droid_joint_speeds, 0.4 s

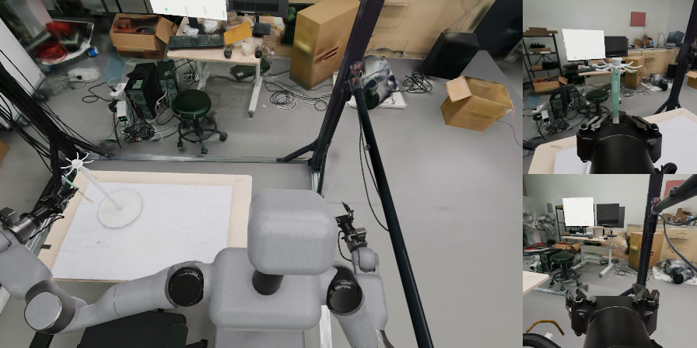R joints -102 64 54 117 28 -7 -21, 422 -332 146, 93 24 -26, 25 -97 1, 88. L joints 124 -15 -94 -46 -68 0 77, 365 756 335, 89 -32 -32, -33 -94 0, 11. Camera -138 25 1280, 54 -1 -84, 2 -100 2

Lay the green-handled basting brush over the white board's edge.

[0.00, 0.00, 0.00, 0.00, 0.00, 0.00, 0.00, 0.00, 0.12, -0.39, -0.08, -0.59, 0.04, 0.31, -0.37, 1.00]
